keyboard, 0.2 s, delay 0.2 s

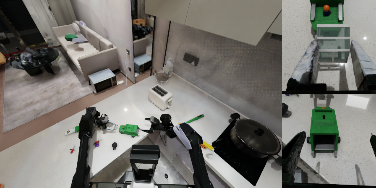R 26 832 472, -92 28 27, 27 -4 96, 89. L -237 899 492, 87 48 -11, -15 4 -99, 44. Camera 966, 0 72 70, 100 0 0

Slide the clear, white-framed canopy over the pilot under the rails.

R> a16 f10 w1 q1 x1 L> x14
